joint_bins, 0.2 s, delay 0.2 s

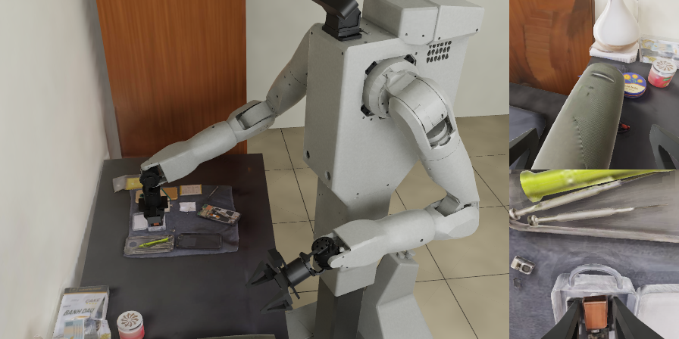R joints -14 -35 21 70 47 -19 75, 540 -412 26, -1 0 -100, 97 -25 0, 26. L joints -32 4 3 -126 4 26 1, 439 246 245, 92 -1 -38, -2 -100 -1, 89. Torso joints -167. Base. Camera 847 1132 1306, -34 -75 -56, -91 41 0

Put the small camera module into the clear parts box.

128 122 131 136 127 145 131 72 128 128 128 128 128 128 128 252 128 128 128 128
